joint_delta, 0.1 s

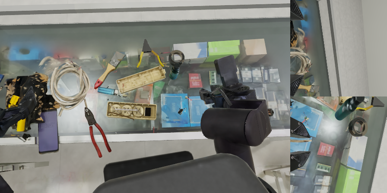R joints 12 -1 12 -132 61 89 59, 331 -231 49, 41 7 -91, 18 -98 1, 28. L joints 19 8 28 -154 -15 68 -55, 383 333 236, 80 -21 -56, -27 -96 -3, 103. Camera 155 13 867, 22 -3 -97, -14 -99 0

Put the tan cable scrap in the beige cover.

R495501501511491501494501
